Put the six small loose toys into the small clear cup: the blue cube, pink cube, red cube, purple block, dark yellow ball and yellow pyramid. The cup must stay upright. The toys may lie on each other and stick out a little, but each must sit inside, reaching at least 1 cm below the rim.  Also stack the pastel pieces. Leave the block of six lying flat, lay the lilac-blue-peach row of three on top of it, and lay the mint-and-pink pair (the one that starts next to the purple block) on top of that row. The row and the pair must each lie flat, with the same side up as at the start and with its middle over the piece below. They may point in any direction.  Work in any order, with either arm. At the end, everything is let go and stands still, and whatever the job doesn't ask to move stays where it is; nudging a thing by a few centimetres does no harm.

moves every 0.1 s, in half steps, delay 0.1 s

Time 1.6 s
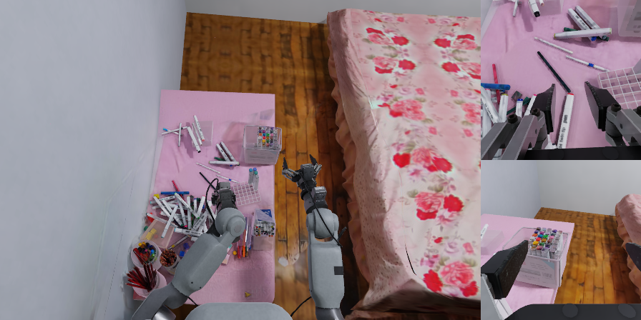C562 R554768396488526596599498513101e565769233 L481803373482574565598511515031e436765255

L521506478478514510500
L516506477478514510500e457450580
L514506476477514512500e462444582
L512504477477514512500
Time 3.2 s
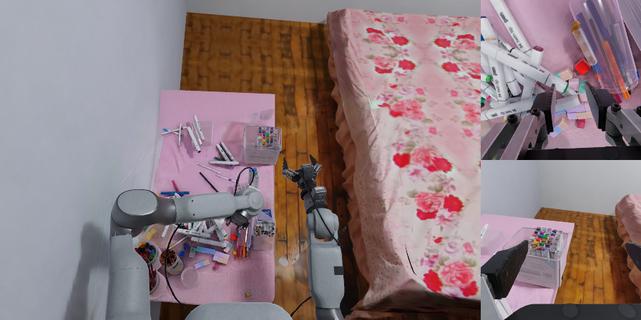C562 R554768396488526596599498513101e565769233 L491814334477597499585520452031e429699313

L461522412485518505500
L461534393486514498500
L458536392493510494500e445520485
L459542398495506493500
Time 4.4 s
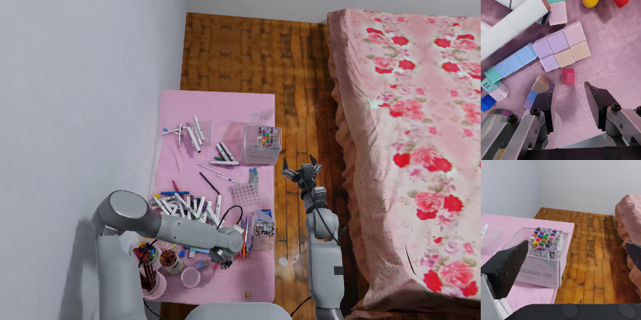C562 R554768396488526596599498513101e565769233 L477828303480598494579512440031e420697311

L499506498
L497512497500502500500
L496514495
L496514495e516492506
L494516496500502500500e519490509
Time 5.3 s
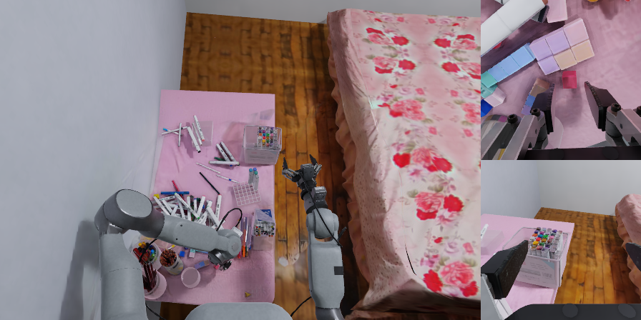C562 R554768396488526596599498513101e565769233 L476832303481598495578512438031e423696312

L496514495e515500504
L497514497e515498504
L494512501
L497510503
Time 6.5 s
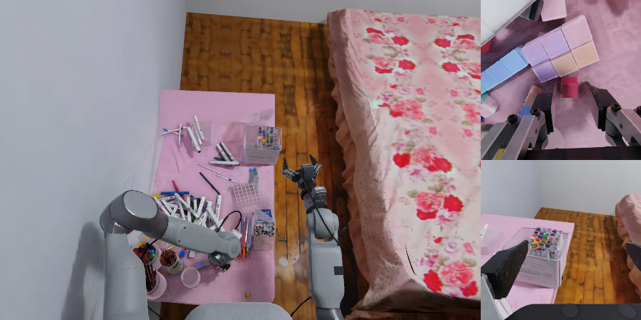C562 R554768396488526596599498513101e565769233 L475837302481598495577512437031e425698312

hold
L500498500
hold
L500496500500488500500
L500492500500474500500
L502494504500482500470
L502498504500496500470
L500500500500500500480
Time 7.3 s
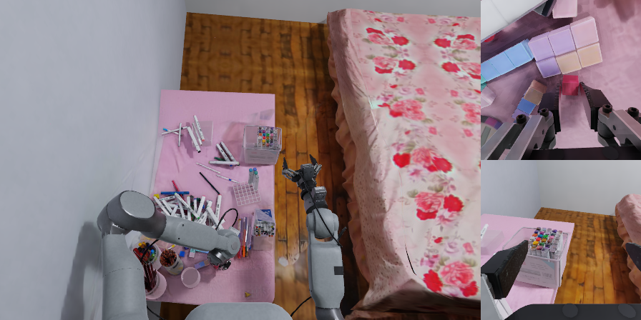C562 R554768396488526596599498513101e565769233 L475836302481598492583512446019e424698312

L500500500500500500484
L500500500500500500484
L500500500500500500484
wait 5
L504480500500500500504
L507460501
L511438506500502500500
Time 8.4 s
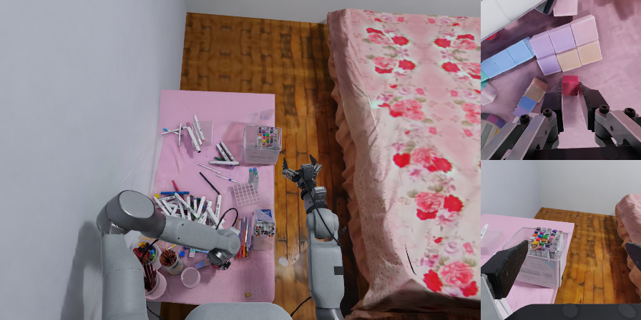C562 R554768396488526596599498513101e565769233 L476834302481598492584512446017e423697312

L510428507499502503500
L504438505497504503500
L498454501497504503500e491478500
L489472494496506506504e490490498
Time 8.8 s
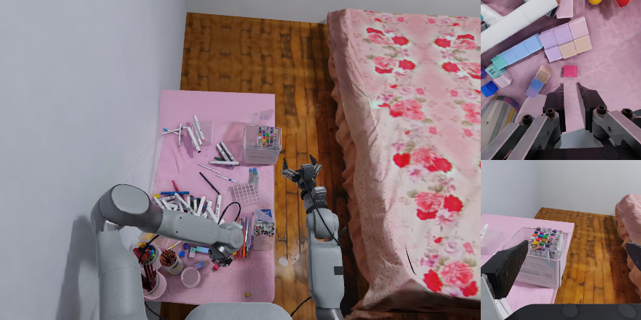C562 R554768396488526596599498513101e565769233 L476822302479597491582513445012e423689313

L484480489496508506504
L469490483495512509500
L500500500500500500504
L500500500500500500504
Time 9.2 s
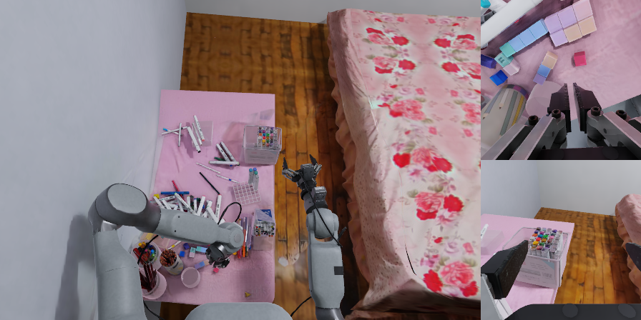C562 R554768396488526596599498513101e565769233 L473819301474596489579515440006e422688312

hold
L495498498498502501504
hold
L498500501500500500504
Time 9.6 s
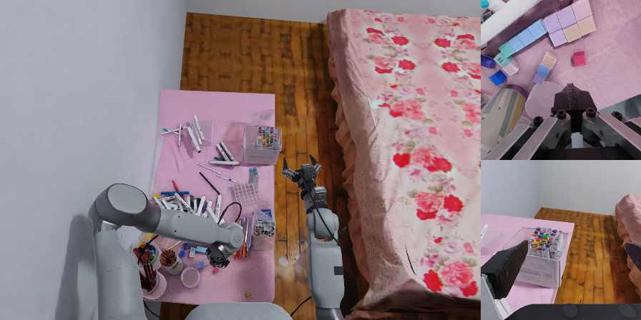C562 R554768396488526596599498513101e565769233 L473819300474596489579514440000e422688312

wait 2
L504490505499500498529
L510482507498498496529
L514502507497496493523
L513528505494496492507
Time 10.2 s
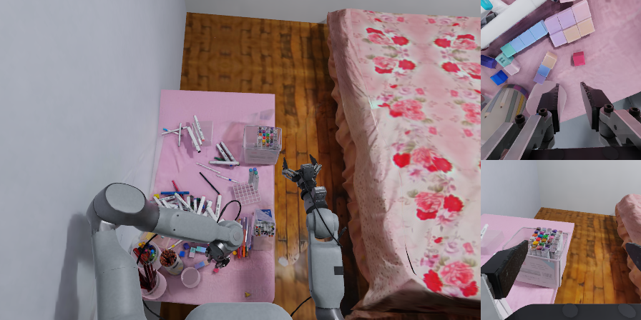C562 R554768396488526596599498513101e565769233 L474817301476596488579512440025e421687312

L504540500493492494500
L504538500493488494500
L506532499495484493500e500512500
L507526501495482493500e499508498
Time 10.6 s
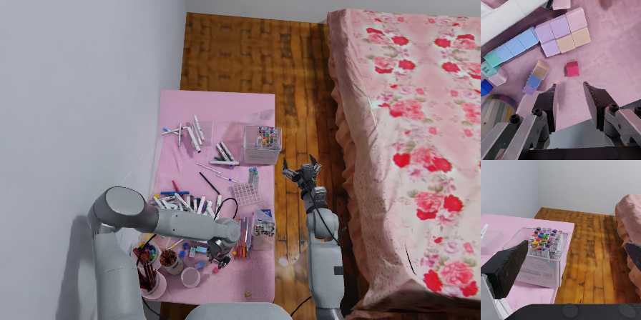C562 R554768396488526596599498513101e565769233 L476824301482597482583506445029e419692311

L500526500497488497500
L499528498497492499500
L499520494
L499508498
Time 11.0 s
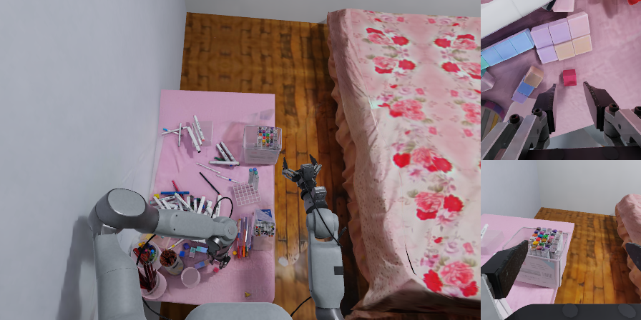C562 R554768396488526596599498513101e565769233 L476829301486597479587502451029e419694311

hold
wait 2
L499508498499498498500
L499512498500496500500
L497510497
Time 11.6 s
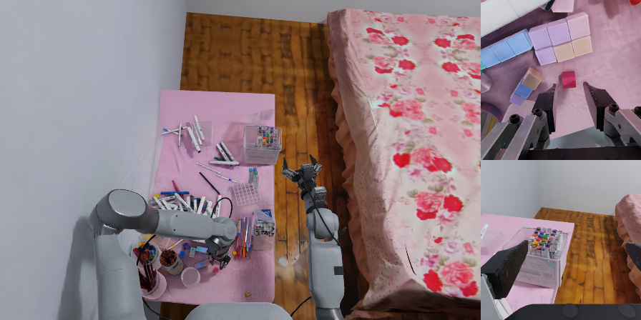C562 R554768396488526596599498513101e565769233 L477830301486597479588502452029e419695311

L498510496500498500500
L497514497500496500500
L497512497
L497510497
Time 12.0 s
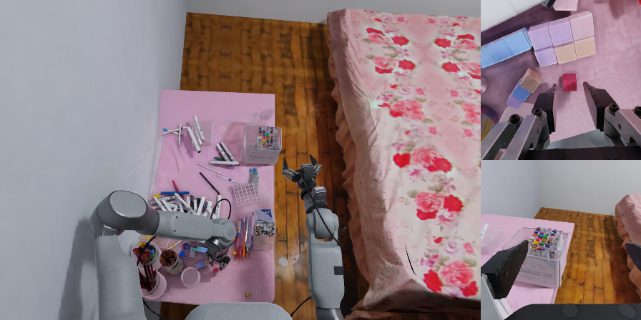C562 R554768396488526596599498513101e565769233 L476832300487597478589502454029e419696311

L498512496500496500500
L498510496
L498512495
L498514496
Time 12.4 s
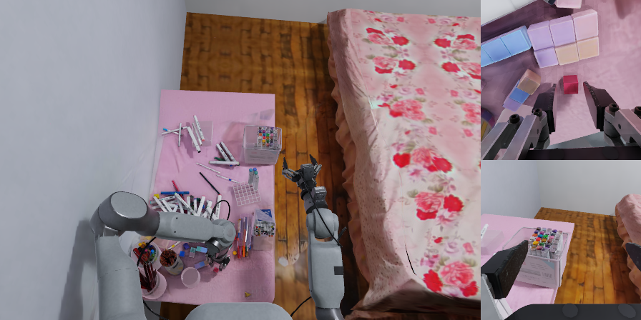C562 R554768396488526596599498513101e565769233 L476834300487597478589502455029e419698311

L497510497e508500503
L498508496e508498503
L497508499
L498506501500500500472
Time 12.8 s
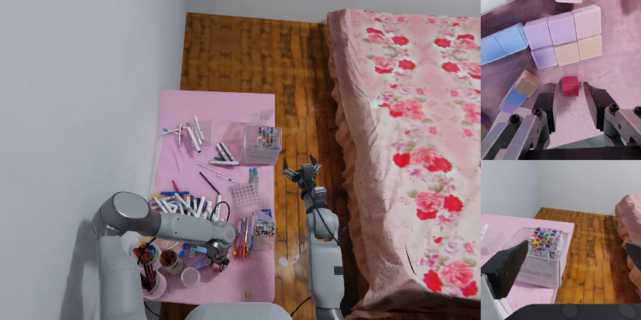C562 R554768396488526596599498513101e565769233 L476836299487597478590502456029e420698311

L499502498500500500472
L500500500500500500481
L500500500500500500485
L499500498500500500485
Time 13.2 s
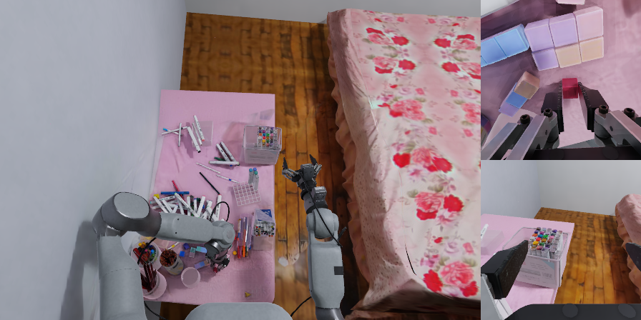C562 R554768396488526596599498513101e565769233 L476836300487597478590502456016e420698311

L499500498500500500485
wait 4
L501482502500502500504
L502464505
L497448508502506504500
L493442503504510505500
L477448488505516507500
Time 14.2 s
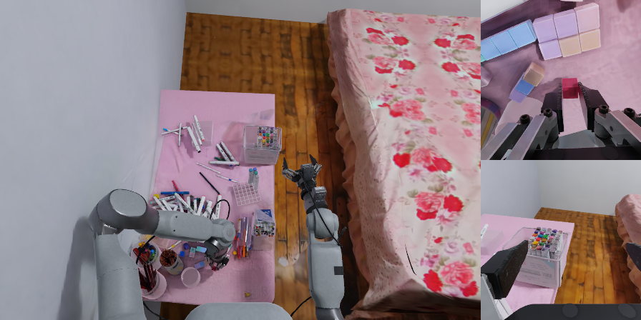C562 R554768396488526596599498513101e565769233 L474830300485597479588504453016e419694311

L462460479507520510500
L438464475505526515500
L425462474504530518500
L430466476503528516500
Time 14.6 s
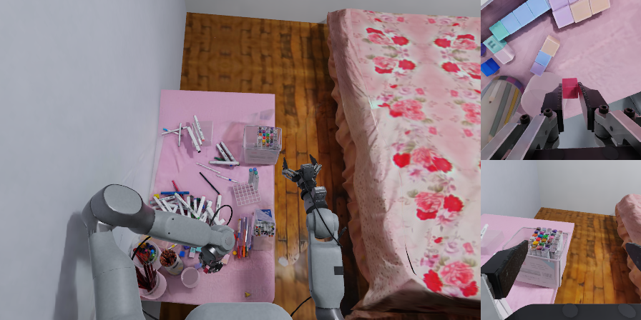C562 R554768396488526596599498513101e565769233 L465821296474595486579513441016e419686312

L442472473499526513500
L456492476498520510500
L465508480496514506500e523486507
L476520485497508503500e526492508
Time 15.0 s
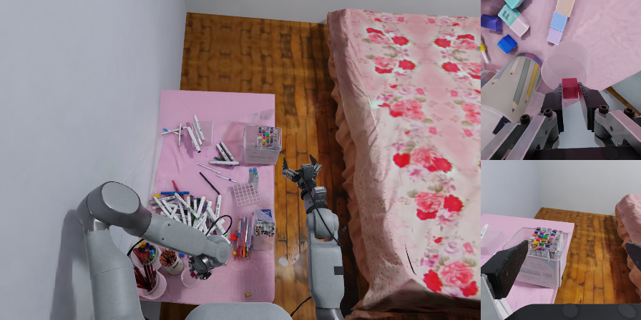C562 R554768396488526596599498513101e565769233 L455818291464593491568519429016e418682312

L481522496
L490516498
L497508497
L501502502
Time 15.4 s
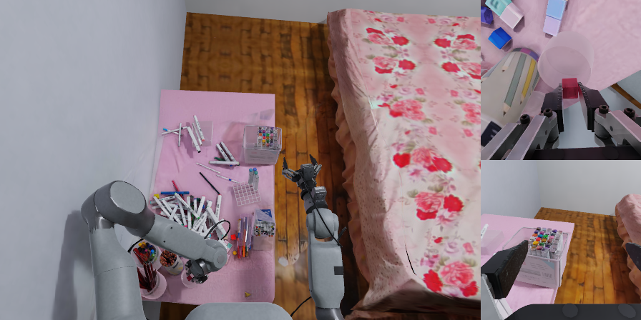C562 R554768396488526596599498513101e565769233 L451821290463592491565519427016e421682312

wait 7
L498504501
L496510502
L494512501
L494512501e519494504
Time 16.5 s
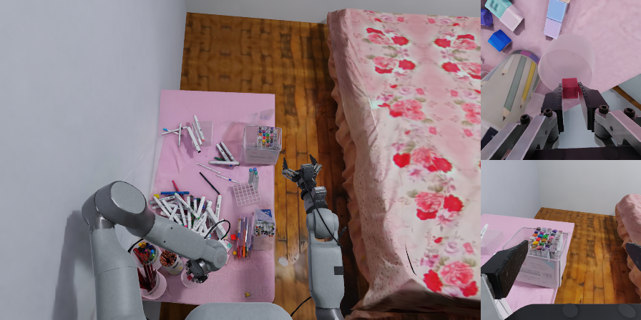C562 R554768396488526596599498513101e565769233 L451823290463593491565519427016e421683313

L494512501e523492507
L492508508
L492510508
L493512505
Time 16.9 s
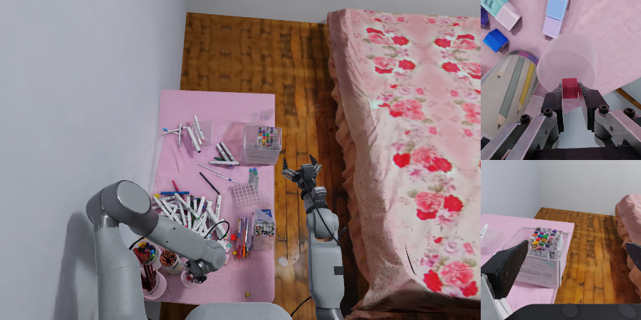C562 R554768396488526596599498513101e565769233 L450825290463593491565519427016e424683313

L494512501
L494512501e512500503
L495512502e512502503
L493508505
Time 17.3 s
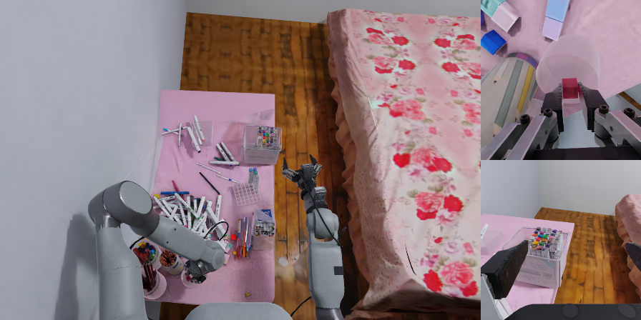C562 R554768396488526596599498513101e565769233 L449828290463593491566519427016e425684313

L495510502
L495514498
L495512498
L495510498
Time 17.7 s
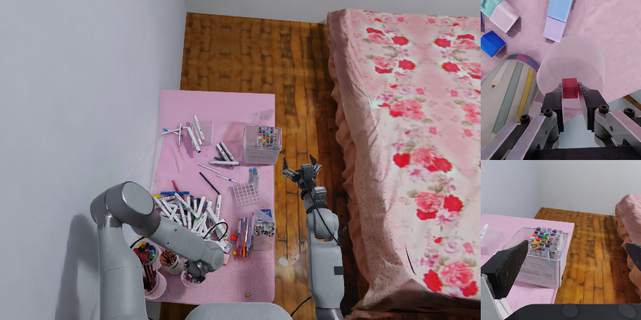C562 R554768396488526596599498513101e565769233 L449830291463592491565519427016e425685314

L495512498
L495512498
L496506500500500500514
L498502501500500500508
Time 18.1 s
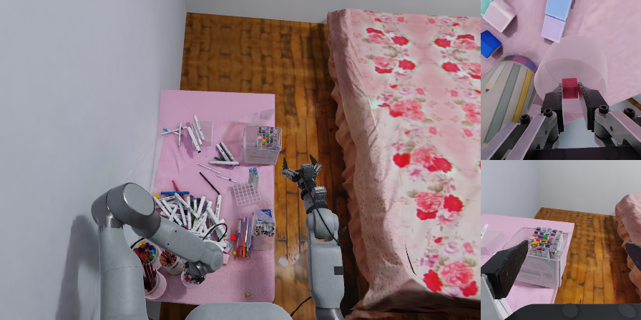C562 R554768396488526596599498513101e565769233 L448832290463592491565519427017e425687313

L498500501500498500505
hold
Le507496501
Le508496503
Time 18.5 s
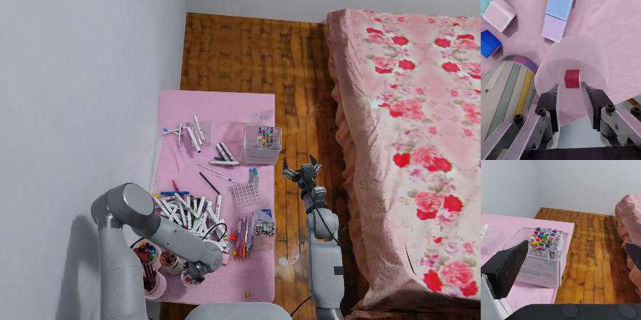C562 R554768396488526596599498513101e565769233 L448832290463593491566519427024e425687313

L499498503
L499498503
hold
hold
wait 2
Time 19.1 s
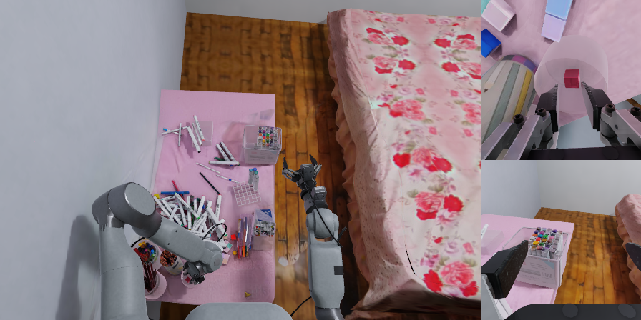C562 R554768396488526596599498513101e565769233 L448832290463593491566519427024e426686314

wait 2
L509480505
L517460510497498499500
L528454523495494493511
L532460532492488488511
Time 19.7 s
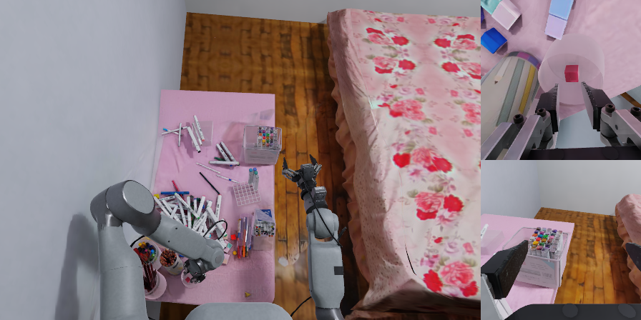C562 R554768396488526596599498513101e565769233 L449827291464592489567517428025e425682314

L522476549489480485508
L515488563486474484500e482472493
L497490578491472489500e511462500
L483488584494474496500
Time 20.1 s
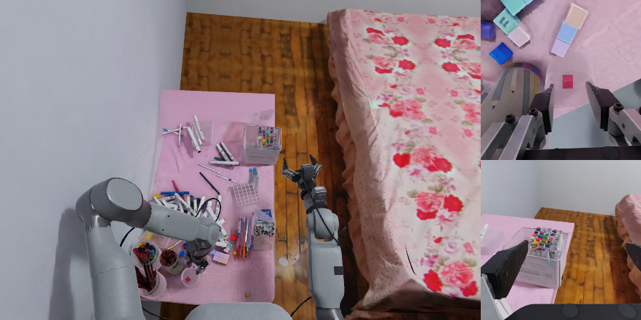C562 R554768396488526596599498513101e565769233 L454822298476594475578503437034e422676312

L471488578499476498500
L462490576502476499500
L452498560504472494500e486480493
L443506558509472490500
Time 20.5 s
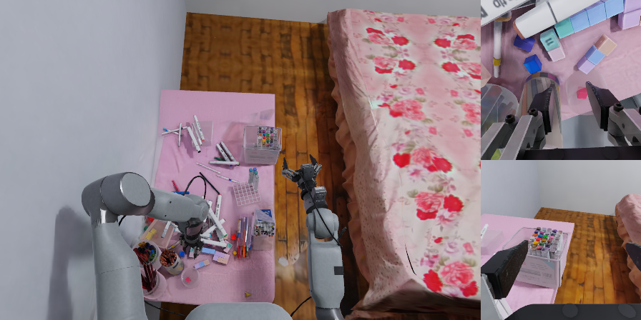C562 R554768396488526596599498513101e565769233 L451820312486594469588498452034e426668313

L446522535510472487500
L458534519508476488500
L475540498503486492500e494520501
L486540493500494496500e517520510
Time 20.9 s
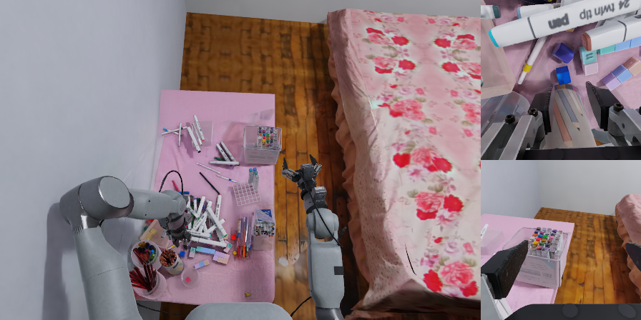C562 R554768396488526596599498513101e565769233 L442825318499596473594492468034e416670310

L493524494
L492510497
hold
hold
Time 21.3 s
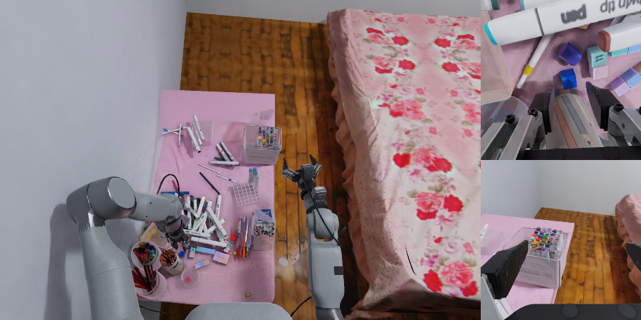C562 R554768396488526596599498513101e565769233 L441828317500596473595491469034e418672311

hold
L499508498
L498512496
L500510496500498500500
L498510496
L498514496e516506506
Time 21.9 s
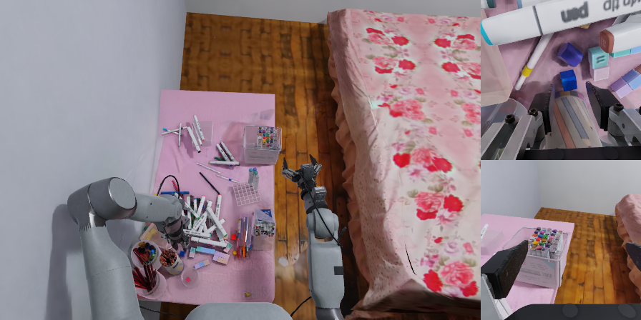C562 R554768396488526596599498513101e565769233 L441830317501596473595491470034e419673311

L498512496e518504507
L498510495
L496512495501498502500
L498512495
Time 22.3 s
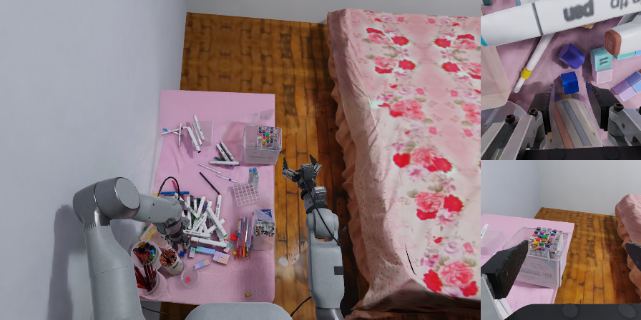C562 R554768396488526596599498513101e565769233 L440832317500596474595491470034e421674312

L498512495
L498514496
L498510496
L499508498
